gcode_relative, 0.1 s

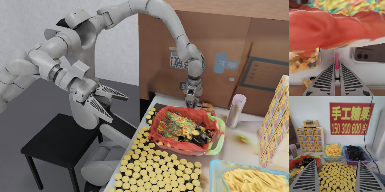R 350 -332 378, 92 1 -38, 0 -100 -1, 119. L 545 234 30, 0 19 -98, -100 0 0, 14. Camera 670 -939 896, -28 78 -56, 94 34 0

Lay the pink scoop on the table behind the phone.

T2 G91 G1 X-0.1 Y-0.5 Z-2.5 A0.0 B0.0 C0.0 S8.9
